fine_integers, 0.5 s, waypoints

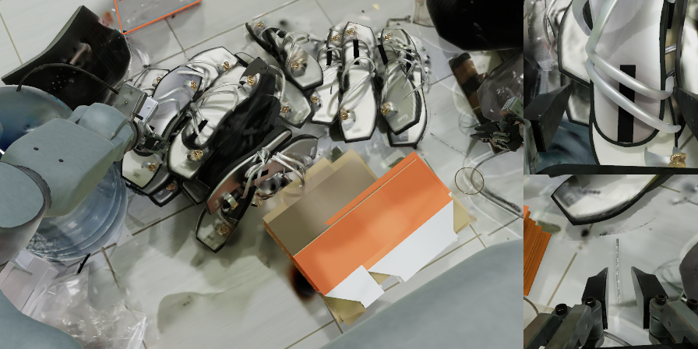R 301 -603 113, 52 27 -81, 45 -89 -1, 21. L 636 63 169, 34 -22 -91, -80 -57 -16, 85. Camera 121 60 1191, 29 -16 -94, -48 -88 0
30083,-60349,11331,-27738,-6625,-8996,2091,63576,6294,16913,26822,-14368,6410,8457

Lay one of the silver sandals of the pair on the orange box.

30037,-60338,11307,-27845,-6602,-9046,2228,63997,6361,16310,26837,-14406,6514,8572
